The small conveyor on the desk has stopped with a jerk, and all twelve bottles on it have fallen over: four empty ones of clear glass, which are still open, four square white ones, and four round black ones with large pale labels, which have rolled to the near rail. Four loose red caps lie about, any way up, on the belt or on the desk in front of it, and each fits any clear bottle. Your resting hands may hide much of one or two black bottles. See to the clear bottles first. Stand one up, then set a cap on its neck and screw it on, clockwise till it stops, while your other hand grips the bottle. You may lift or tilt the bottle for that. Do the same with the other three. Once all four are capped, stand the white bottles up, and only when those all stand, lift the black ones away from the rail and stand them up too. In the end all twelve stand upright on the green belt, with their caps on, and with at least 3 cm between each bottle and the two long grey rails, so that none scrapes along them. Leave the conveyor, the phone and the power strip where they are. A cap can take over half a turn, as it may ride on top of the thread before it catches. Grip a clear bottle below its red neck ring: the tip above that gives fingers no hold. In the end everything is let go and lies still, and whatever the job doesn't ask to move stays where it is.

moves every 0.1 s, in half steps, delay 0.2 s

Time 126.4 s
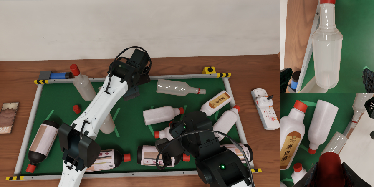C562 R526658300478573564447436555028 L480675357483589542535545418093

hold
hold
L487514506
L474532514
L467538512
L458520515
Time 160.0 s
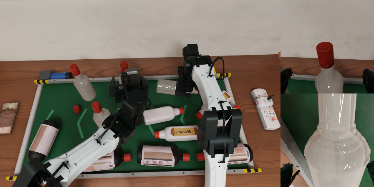C562 R544692363485596522484520403095 L482645348486517598599510512094

R489532494491500497500 L424406509497494468496
R489530494493500497500 L421420503495494468500
R489528496493500497500 L419432501493494469500
R491528495493500497500 L421442499495494470493
R495522497495500497500 L422450497495496470493
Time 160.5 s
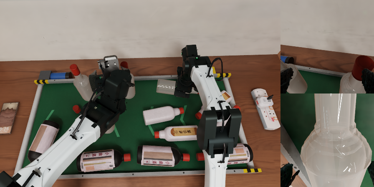C562 R543694363485596522484519403095 L465639350479534591598507520091

R502510498 L422460493493496473500
L425466490493494473493
L429472488494494475493
L433474487494494475500
L435482485494494477494
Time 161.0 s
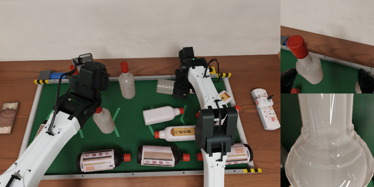C562 R542697362486597519484517403095 L447643348476552582596502527080

L439488484492494477494
R500496502 L442496481492494479500
R500494502 L449508476491494481493
R500494502 L455520473491492483493
R500494502 L458534466487492484500
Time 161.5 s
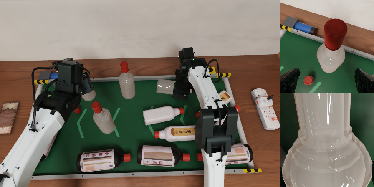C562 R542698362487597519484516403095 L432651345476566571594498534072

R500494502 L465548461483492485493
R500492502 L473552460484490487493
R500494502 L481556461486490486500
R500494502 L487560468486488488500
R498494502 L488558476486488490500
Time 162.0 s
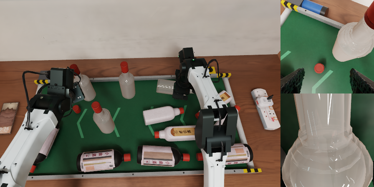C562 R542698362487597519484516403095 L425663338476577559592497540061

R500494502 L489552484488488492500
R500494502 L490554488488490492500
R500494502 L490536491493492493500
R500494502 L491528495495492495500
R500494502 L492522499497492494500
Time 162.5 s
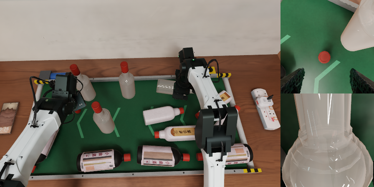C562 R542698362487597519484516403095 L424674333476583550589499545061

R500494502 L492526499495492495500
R500494502 L492526499495494495500
R498494502 L492522499497494496500
R500494502 L492520499497494496500
R500494502 L492520499497494496500
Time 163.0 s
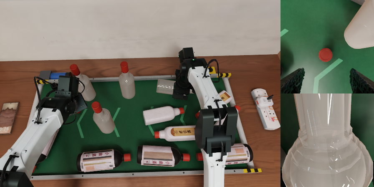C562 R542698362487597519484516403095 L424679333476586546588499547061

R498494502 L492518501497494496500
R498494502 L492512501499494496500
R498494502 L492506501501494496500
R500494502 L492502501501496496500
R500494502 L492502501501496496500
